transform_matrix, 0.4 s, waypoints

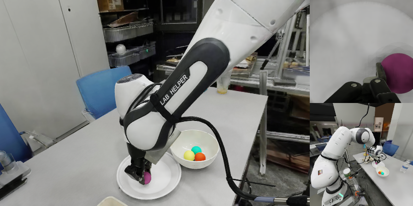R 655 84 30, -3 0 -100, -1 100 0, 33. Camera 361 412 519, 51 -73 -45, -84 -55 -7
matrix: -1.000 -0.007 -0.028 0.655 -0.007 1.000 0.001 0.084 0.028 0.001 -1.000 0.030; gripper: 0.033

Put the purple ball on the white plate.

matrix: -1.000 0.002 -0.002 0.661 0.002 1.000 0.006 0.084 0.002 0.006 -1.000 0.027; gripper: 0.018
